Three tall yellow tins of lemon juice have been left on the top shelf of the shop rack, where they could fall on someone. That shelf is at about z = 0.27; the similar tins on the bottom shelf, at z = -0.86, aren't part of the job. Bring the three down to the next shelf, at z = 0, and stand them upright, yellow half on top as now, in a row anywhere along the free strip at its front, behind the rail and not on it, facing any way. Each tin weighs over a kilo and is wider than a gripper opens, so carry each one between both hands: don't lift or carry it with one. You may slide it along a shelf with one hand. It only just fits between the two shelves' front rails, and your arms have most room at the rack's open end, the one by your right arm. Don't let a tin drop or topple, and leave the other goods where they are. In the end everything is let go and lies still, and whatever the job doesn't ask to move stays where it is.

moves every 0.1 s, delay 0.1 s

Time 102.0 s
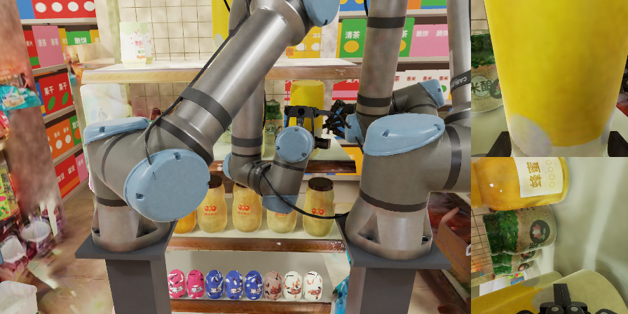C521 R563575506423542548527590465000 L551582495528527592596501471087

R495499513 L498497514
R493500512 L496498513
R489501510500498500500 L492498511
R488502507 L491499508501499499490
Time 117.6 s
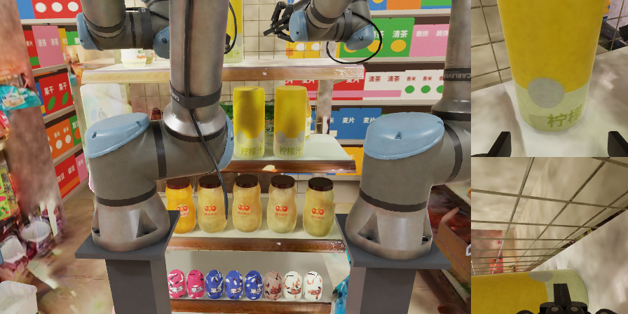C521 R523507540424539552538592487000 L488518523544548576587501450087

R486505505 L504500512
R487505505 L503500511
R488504504 L503500510
R489504504 L502500509
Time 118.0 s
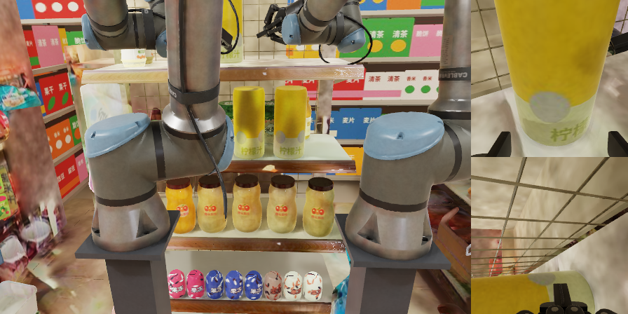C521 R518509542424539552538592487000 L490518528544548576587501450087

R490503503 L502500508
R491503503 L502500508
R492503503 L503500507
R493503503 L503500507
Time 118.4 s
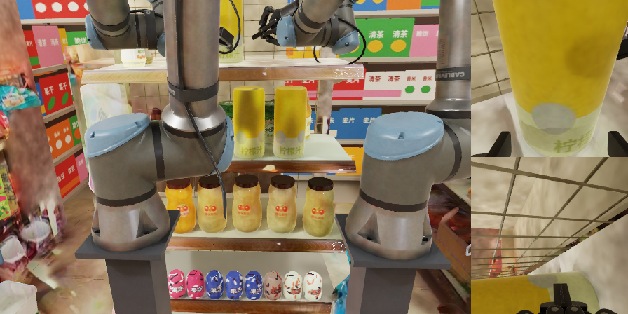C521 R515510543424539552538592487000 L491517530544548576587501450087

R495503503 L504500506
R495502502 L503500506
R496502502 L503500505
R496502502 L502500504
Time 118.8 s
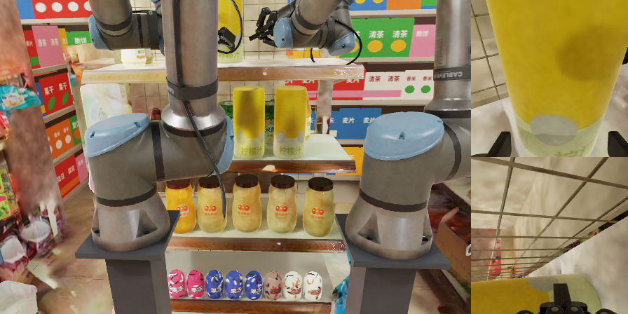C521 R513510544424539552538592487000 L492517533544548576587501450087

R496502502 L503500504
R496502501 L502500504
R497501501 L502500504
R498501501 L501500503
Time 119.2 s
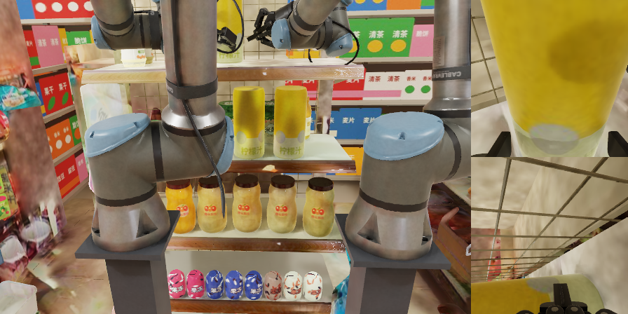C521 R512511545424539552538592487000 L493517534544548576587501450087

R498501502 L502500502
R497502501 L501500502
R497502501 L501500502
R498502501 L501500503
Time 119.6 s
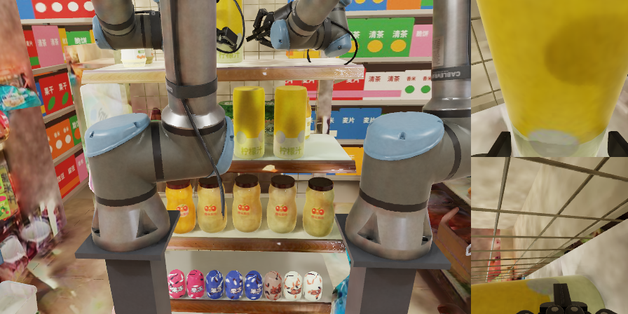C521 R511511545424539552538592487000 L493517535544548576587501450087

R498502501 L502500503
R498501501 L502501503
R498501501 L501501502
R498501501 L501500502
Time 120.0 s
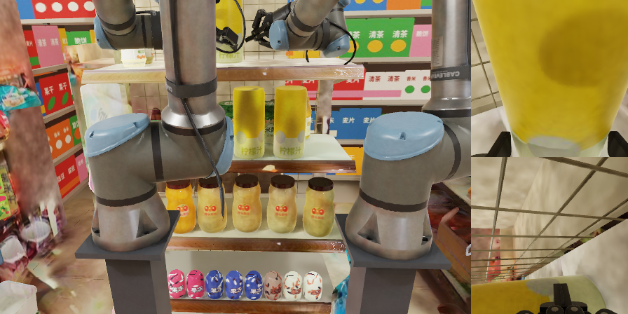C521 R510511545424539552538592487000 L494518536544548576587501450087

R498502501 L501500503
R497501501 L501500503
R498501501 L501500502
hold
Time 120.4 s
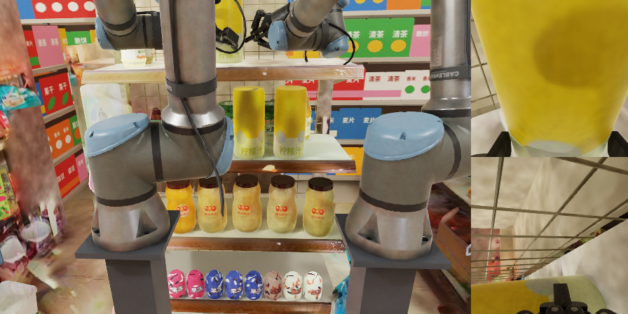C521 R509512546424539552538592487000 L494517536544548576587501450087

hold
hold
hold
L500500500500500499460
R499500499 L500500500500500499460
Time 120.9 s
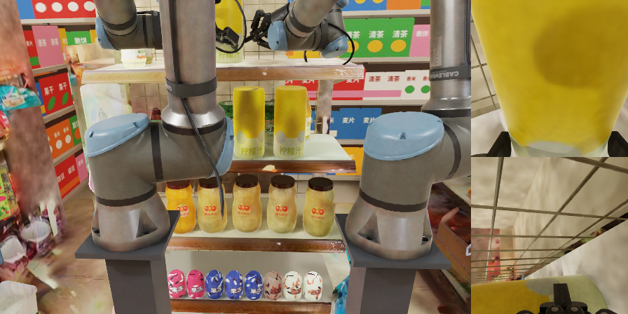C521 R509512546424539552538592487000 L494517537544548576587500450087

R498500499 L500500500500500500460
R497500499
R497500498
R497500498 L501500499
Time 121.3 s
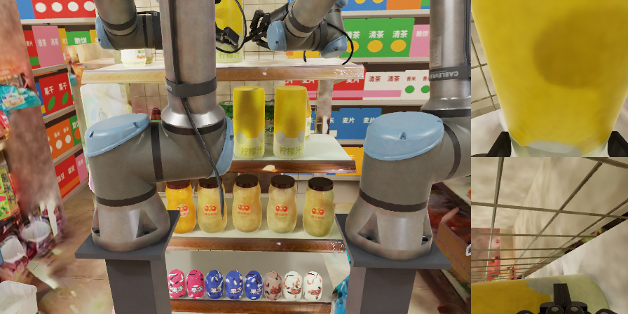C521 R508512546424539552538592487000 L494517537544548576587500450087

R498500498
R498500498
R498500498
R498500498
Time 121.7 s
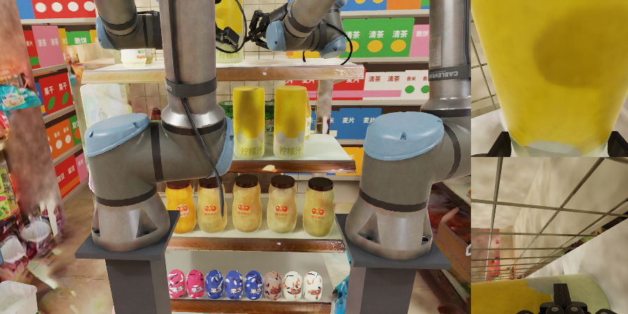C521 R508512546424539553538592487000 L494517537543548576587501450087

R498500498
R498500498
R498500498
R499500498
R499500498
R498500498
R497498497 L502499499
R496497497 L502497499
R496492497 L502493499
R497488497 L502488499
R497482497 L502482500
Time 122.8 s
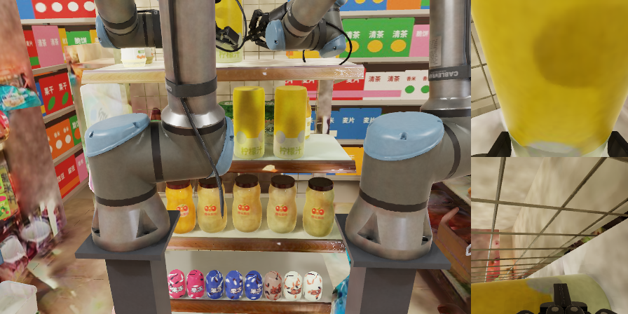C521 R508510546425539553538592486000 L494516536543549576587500451087

R497480497 L502480500
R497485497 L502485500
R497493497 L502492499
R497498497 L502497499
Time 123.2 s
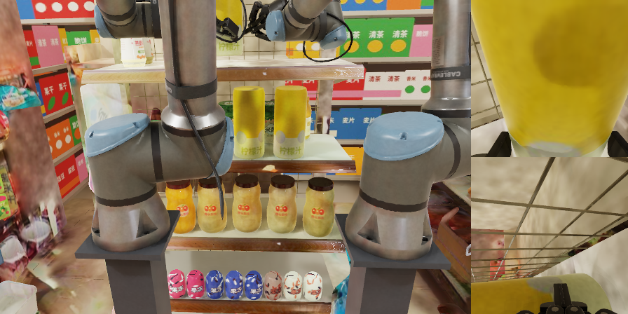C521 R508506546425539553538592486000 L494512537543549576587500451087

R497498497 L502497499
R497498497 L502497499
R497498497 L502497499
R497498497 L502498499
R497498497 L502498499
R500498492 L506498494
R504498487 L509497489
R506499483 L512498485
R506499483 L512498485
R506499483 L512498485
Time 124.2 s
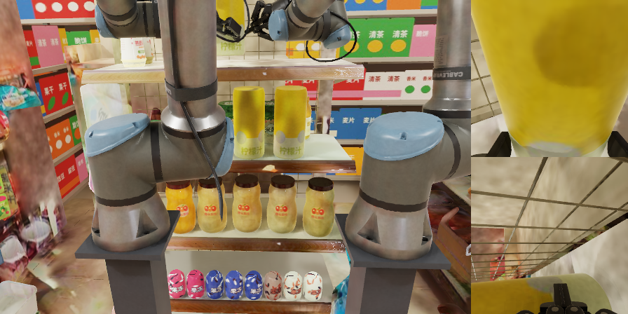C521 R510506542425539553538592486000 L496512533543549576587500451087

R507498483 L512497485
R507499483 L512498485
R505500485 L511499487
R505499485500498501500 L511498487
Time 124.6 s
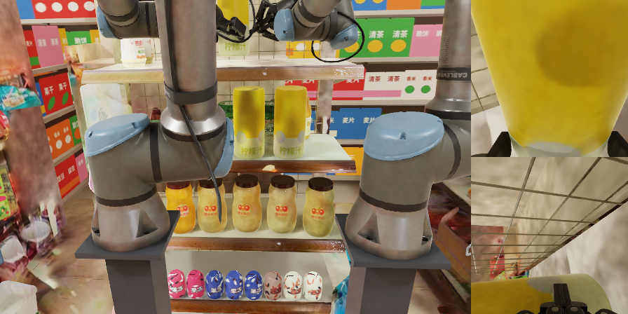C521 R514506537425539553538592486000 L500512528543549576587500451087

R506499485 L511498486
R507499483 L512498484
R506500483 L512498484501500499490
R507499483 L512498485
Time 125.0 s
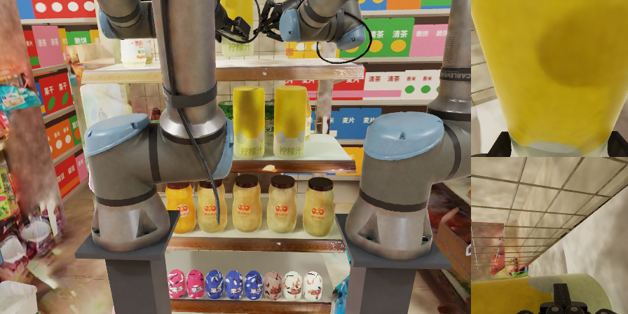C521 R516506532424538552537592487000 L503511523543549576587500451087

R507499484 L512498485
R507499483 L512498485
R505500485 L510498487
R506499485 L511498487
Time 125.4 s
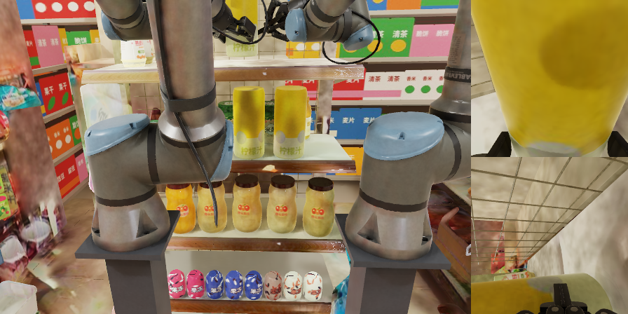C521 R520505527424538553537592487000 L506511518543548577587500451087

R506500485 L511498486
R507500483 L512498484
R507500483 L511498484
R507500483500498500500 L512498485
